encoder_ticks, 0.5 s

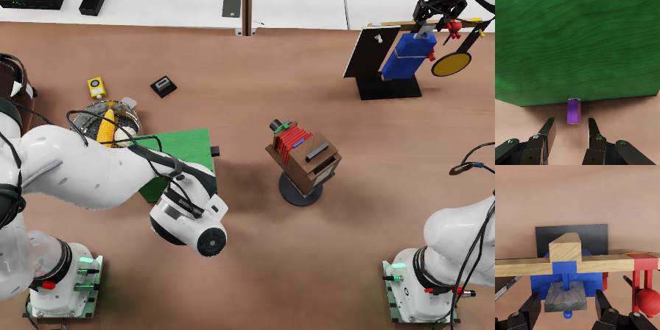R joints -27 31 34 -74 -17 99 1, 693 -562 317, -1 -1 -100, 9 -100 1, 66. L joints -63 12 -17 -144 49 127 -124, 180 187 66, 49 34 -80, 15 -94 -31, 40. Camera -151 -7 1105, 42 0 -91, 2 -100 1
1742,2399,2430,1209,1852,3171,2065,66,1335,2185,1855,404,2611,3497,638,40

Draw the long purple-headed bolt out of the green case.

1752,2363,2456,1255,1887,3096,2031,56,1335,2185,1855,404,2611,3497,638,40
